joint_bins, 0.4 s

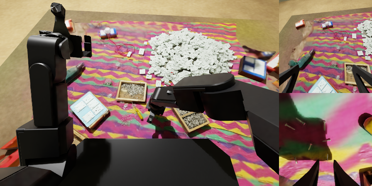R joints -48 1 114 -39 30 43 -10, 497 -65 22, 0 0 -100, 43 90 0, 25. L joints 17 -11 1 112 4 -1 -73, 604 266 446, 83 9 -55, 1 -99 -15, 99. Torso joints 329. Base. Camera 219 24 751, 49 1 -87, 0 -100 -1

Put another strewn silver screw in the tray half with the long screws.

130 125 128 136 130 124 124 64 128 128 128 128 128 128 128 253 128 128 128 128
